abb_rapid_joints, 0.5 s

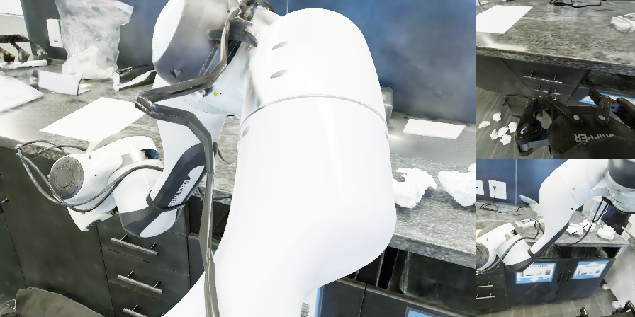R joints 21 57 34 -96 -118 134 -58, 533 545 -35, 74 16 -65, 21 -98 -1, 88. Camera -143 -21 571, 78 38 -49, 43 -90 0
MoveAbsJ [21.4,56.8,34.0,-95.7,-118.3,133.9,-57.7], vmax, fine, tool0;
g_MoveTo 88.0;

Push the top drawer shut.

Stop;
